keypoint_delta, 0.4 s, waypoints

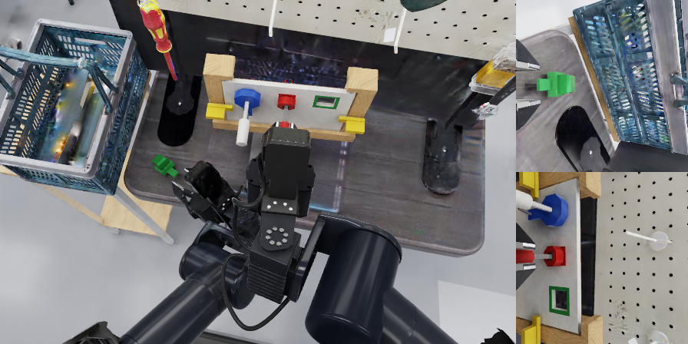R 36 552 247, 10 41 91, 99 1 -11, 14. L -146 812 264, -67 48 57, 65 1 76, 28. Camera 857, 0 94 33, 100 0 0

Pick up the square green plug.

R501499511512501499485501502 L500500500497500497503500503
